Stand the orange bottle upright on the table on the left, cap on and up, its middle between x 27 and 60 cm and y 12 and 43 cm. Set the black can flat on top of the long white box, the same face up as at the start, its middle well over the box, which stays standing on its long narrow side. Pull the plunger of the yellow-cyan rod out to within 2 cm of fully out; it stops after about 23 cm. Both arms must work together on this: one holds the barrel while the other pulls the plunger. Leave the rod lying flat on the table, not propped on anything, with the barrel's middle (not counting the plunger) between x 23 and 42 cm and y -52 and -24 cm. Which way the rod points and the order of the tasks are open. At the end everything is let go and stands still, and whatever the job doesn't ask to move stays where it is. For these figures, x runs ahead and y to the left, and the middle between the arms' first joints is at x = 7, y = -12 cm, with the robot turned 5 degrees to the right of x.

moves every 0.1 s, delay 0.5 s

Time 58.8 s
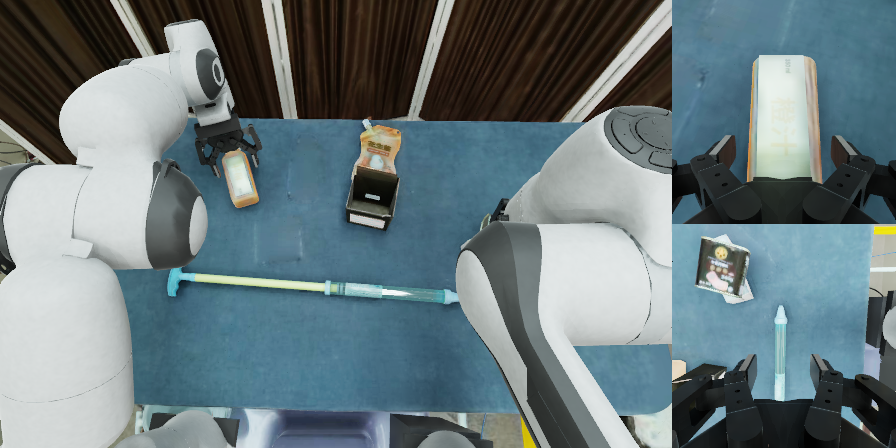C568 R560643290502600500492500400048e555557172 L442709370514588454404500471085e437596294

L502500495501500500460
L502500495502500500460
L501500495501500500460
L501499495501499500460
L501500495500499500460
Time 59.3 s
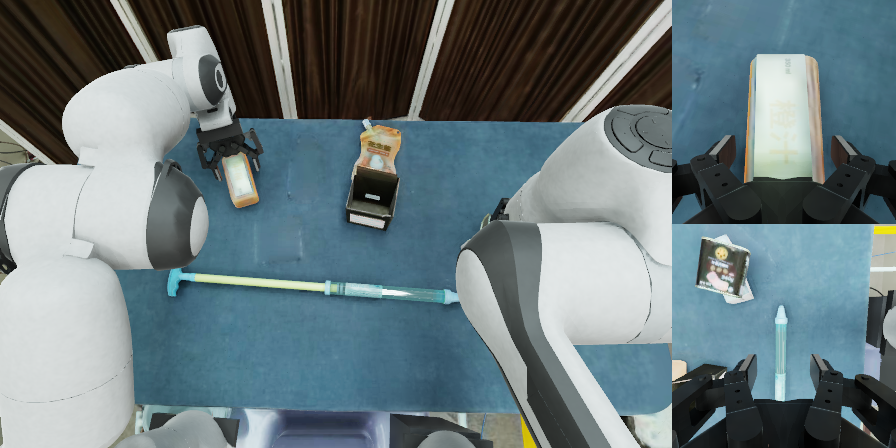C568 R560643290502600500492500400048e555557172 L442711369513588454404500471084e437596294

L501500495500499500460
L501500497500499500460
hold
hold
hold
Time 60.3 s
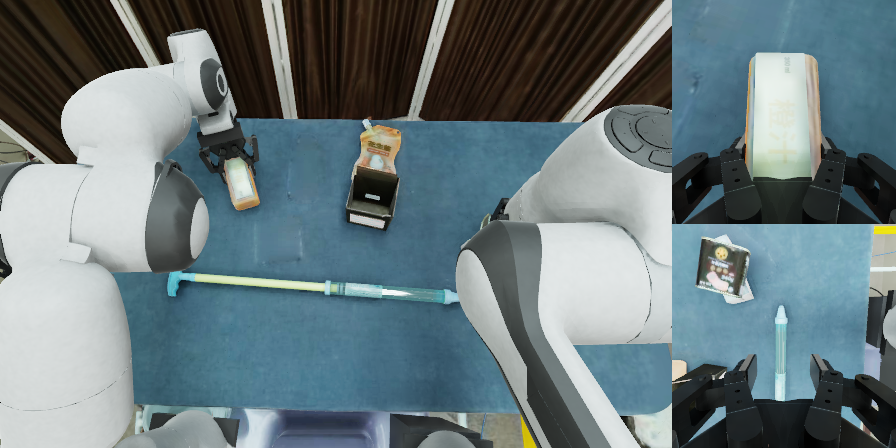C568 R560643290502600500492500400048e555557172 L442711367513588455404499471053e438593292

L500486501
L500472501
L497463497506496502490
L495455492512492504490
L492460485516488507490
L493467477518486508490
L494475472518485509490
L495482470518484509490
L495485472518484510490
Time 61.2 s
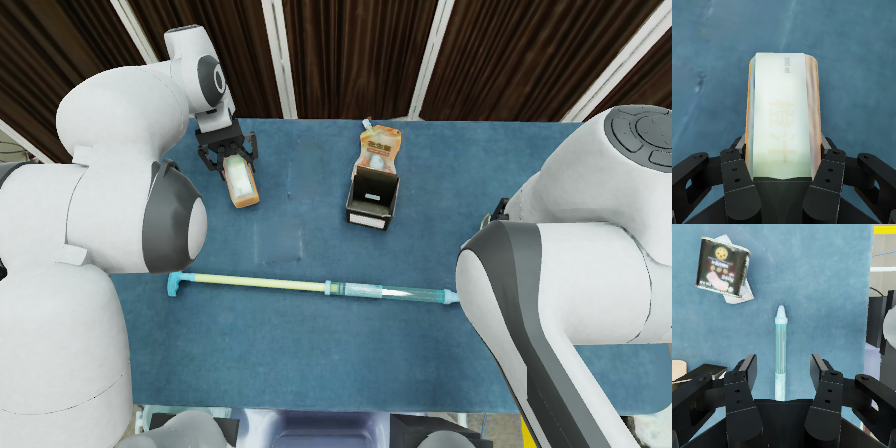C568 R560643290502600500492500400048e555557172 L442708368513590458405500470053e438590290

L494486474518485511490
L494485477518486513490
L493484479518486514490
L494483481517486515490
L495483482517487515490
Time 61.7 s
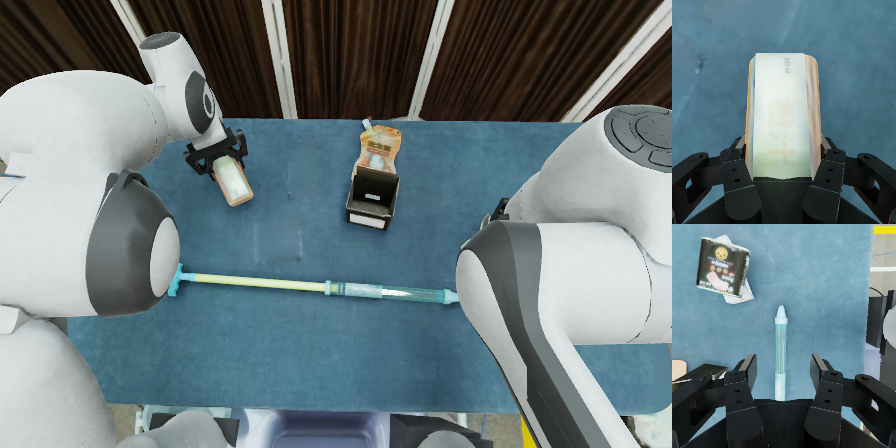C568 R560643290502600500492500400048e555557172 L438701365509598483411500454053e440573277

L495483483517487515490
L496484484517487514490
L497485485517487514490
L497486486516488515490
L497487488515488516490
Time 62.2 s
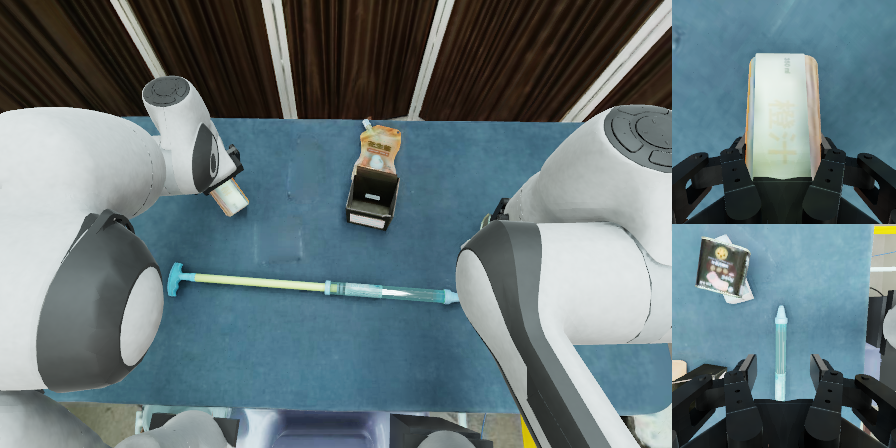C568 R560643290502600500492500400048e555557172 L433700357493600507422499437053e443563264

L496489491515488517490
L493491495515488520490
L490492499515488522490
L487492501515489525490
L485490501514489528490
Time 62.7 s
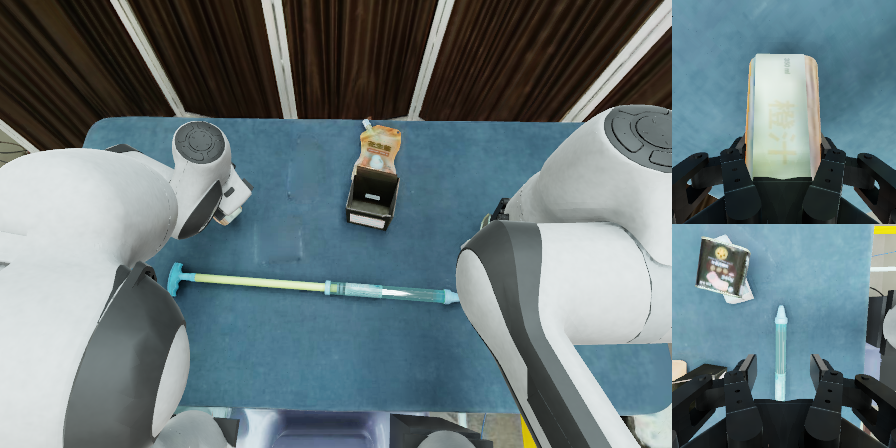C568 R560643290502600500492500400048e555557172 L429696349471593523436498423053e451560255

L483489500513488529490
L483487500513488530490
L484485500512488529490
L485484501512487529490
L488489504510489526490
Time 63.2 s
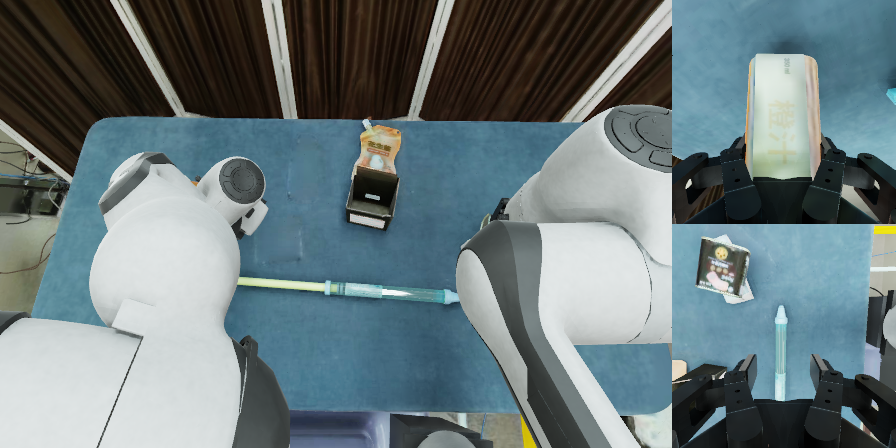C568 R560643290502600500492500400048e555557172 L428695342451583528451500413053e469564245

L492496505509492523490
L495506509507495517490
L496511510505498513490
L497511511503499510490
L496511512502499508490
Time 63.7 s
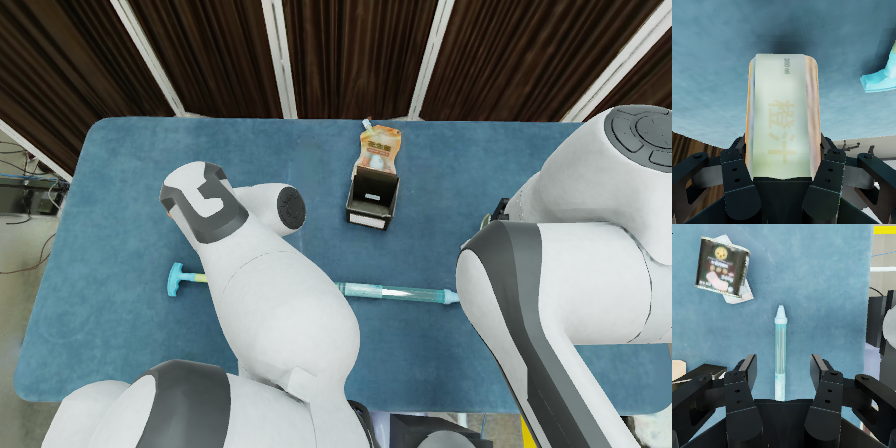C568 R560643290502600500492500400048e555557172 L422693335426563524467498405053e488578236

L497510513502499506490
L497508513502499505490
L498508513502500505490
L498509512502500505490
L499508512502500505490
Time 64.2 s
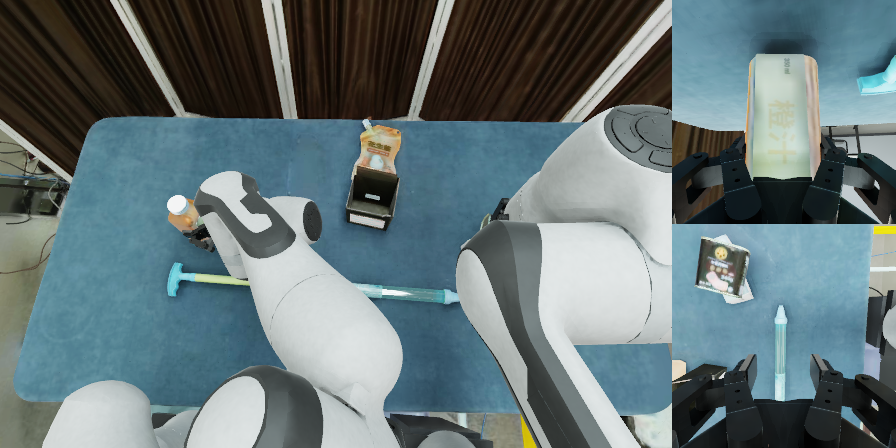C568 R560643290502600500492500400048e555557172 L421696334417551523472499404053e496588234

L499509512503500505490
L499511512502500505490
L499511511502501505490
L499511511502501504490
L499511510502500504490
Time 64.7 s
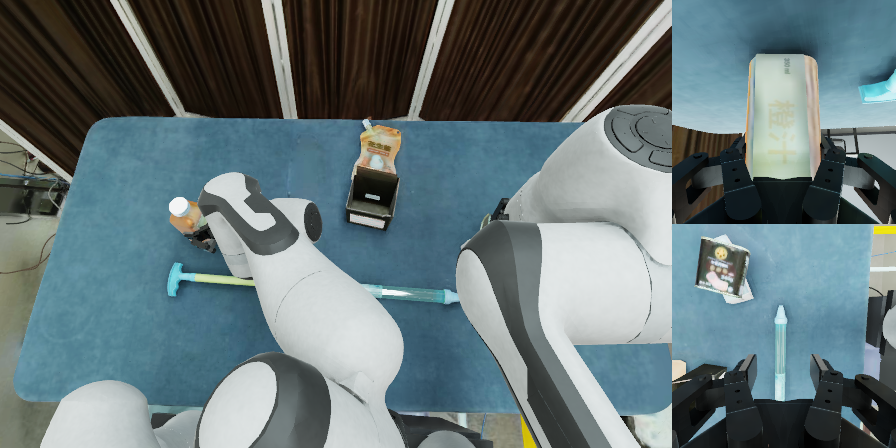C568 R560643290502600500492500400048e555557172 L421699334417551522473499404053e497590236

L500511510502500504490
L500511510502500504490
L500511510502501504490
L500511510501501504490
L500511509501501504490
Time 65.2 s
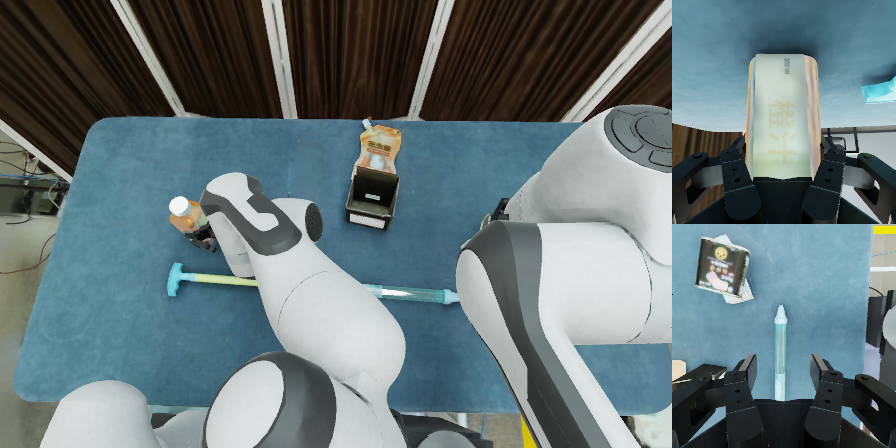C568 R560643290502600500492500400048e555557172 L421699335416550523473499404053e498591237

L500511509501501503490
L500511507
L500510506
L500510504
L501510504
L501510503
L501510503
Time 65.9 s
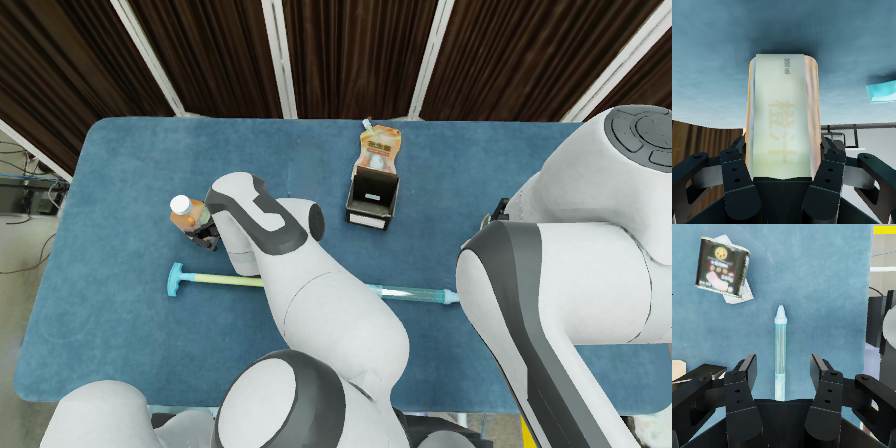C568 R560643290502600500492500400048e555557172 L421699336415547523473499404053e499593237

L500506502
L500502500
L500502500500500499533
L500502500500500499533
L500502500500500499533
L500501500500500499524
L500500500500500500512
hold
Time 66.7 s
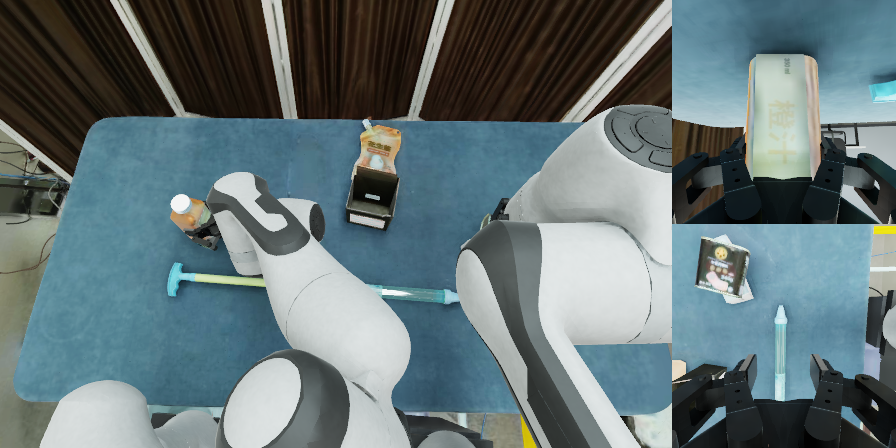C568 R560643290502600500492500400048e555557172 L420699336415547523473499404053e499594237

hold
hold
hold
hold
hold
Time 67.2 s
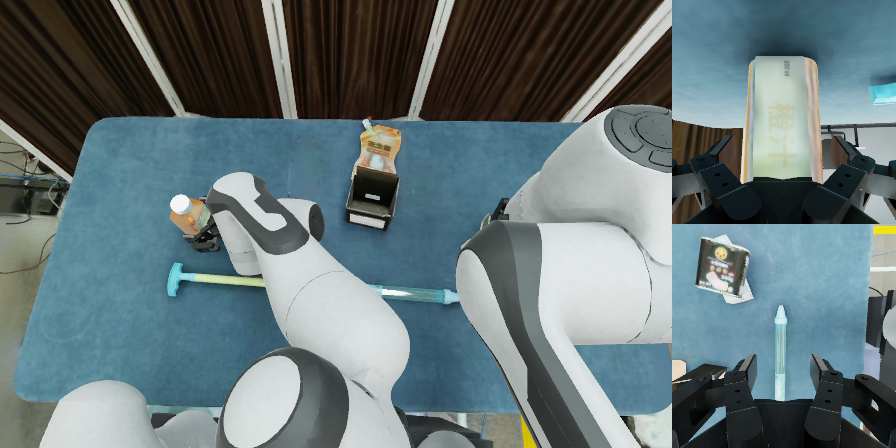C568 R560643290502600500492500400048e555557172 L420700336415547523473500404085e499594237

hold
L508492499
L515484497
L525473493
L533463489
L539456485
L540455483
L534462483497500498500
L526469485496501498500
L513481488496501498500
L504489491496500498500
L498494492496500499500
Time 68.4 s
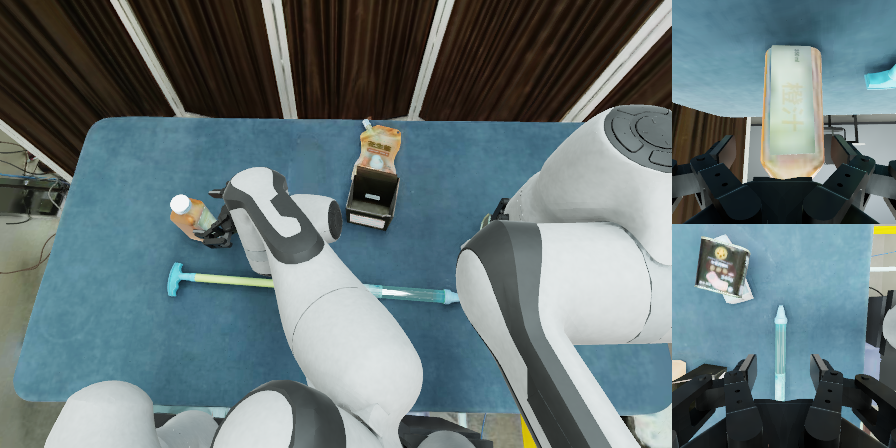C568 R560643290502600500492500400048e555557172 L430691336414544525473502404085e498590230

L496496492495500500500
L497496492495500500500
L497497492495500500500
L498497493496500499500
L499498494
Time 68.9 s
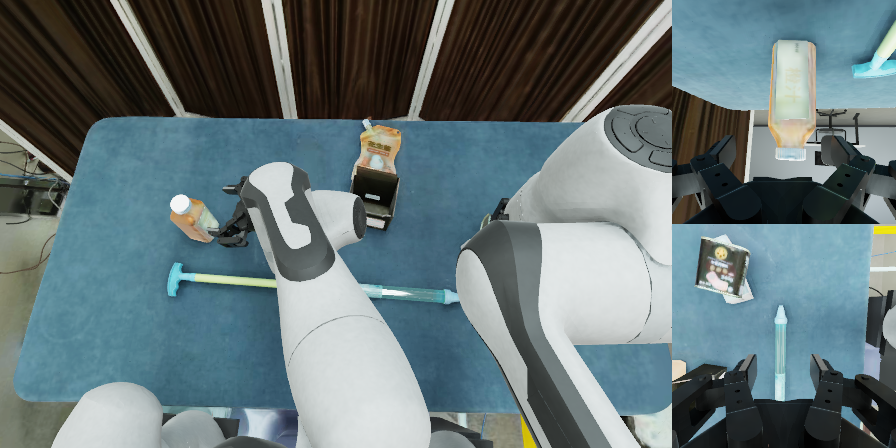C568 R560643290502600500492500400048e555557172 L438682334415546526473504404085e494583222

L500499495
L501500496
L501500498
hold
hold
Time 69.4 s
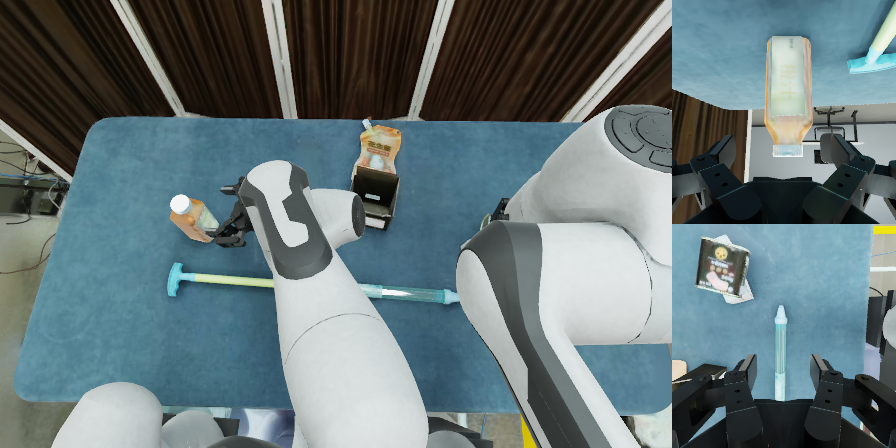C568 R560643290502600500492500400048e555557172 L437682333414546524473500404085e493582223

hold
L499499502
L499499502
L499499502
L499499502
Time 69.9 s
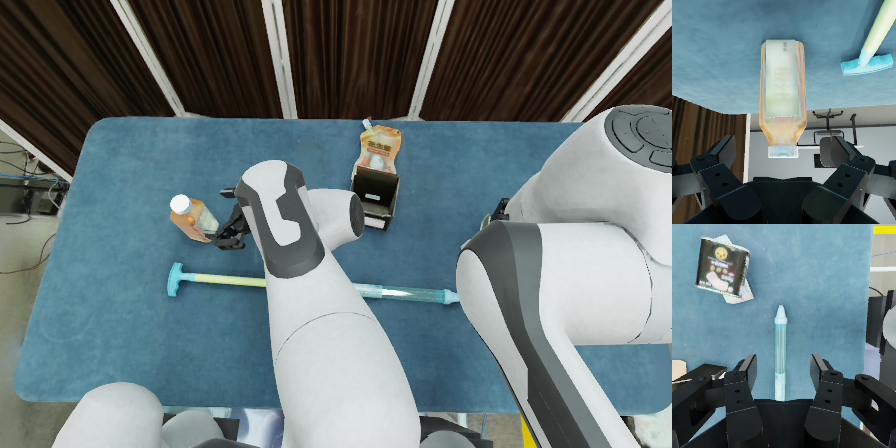C568 R560643290502600500492500400048e555557172 L438682331415548523473499404085e491579223

L499499502
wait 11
L502501501
L502501500
hold
hold
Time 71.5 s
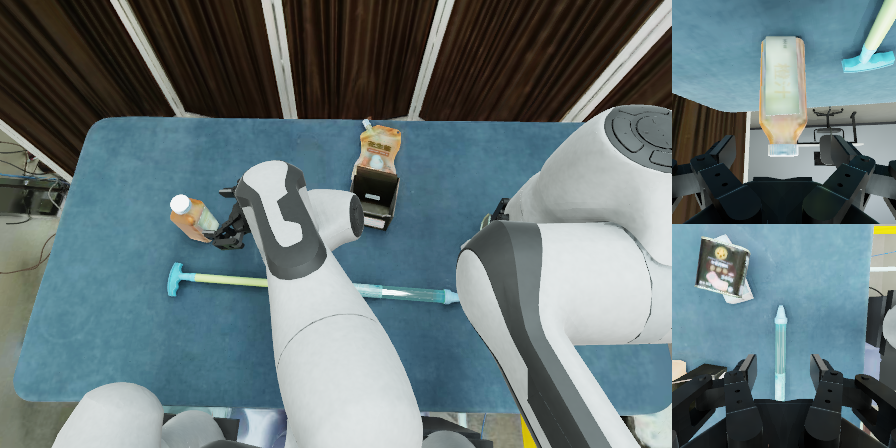C568 R560643290502600500492500400048e555557172 L437681332415547523473499404085e492580222

hold
hold
hold
hold
hold
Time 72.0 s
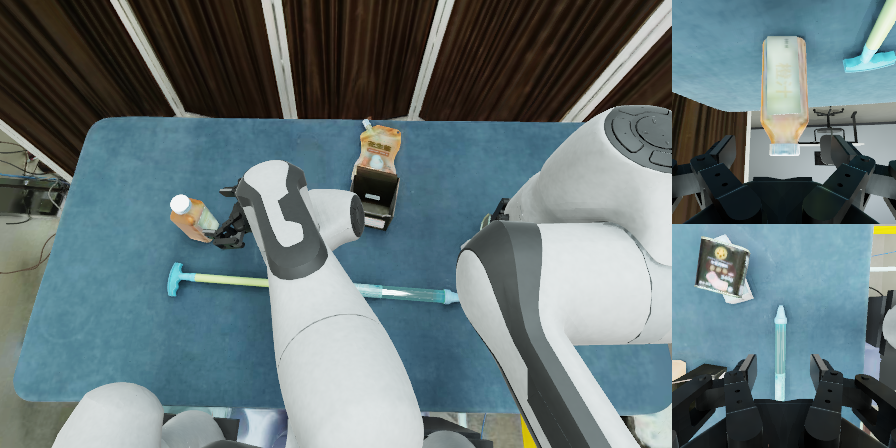C568 R560643290502600500492500400048e555557172 L437681332415547523473499404085e492580222

done
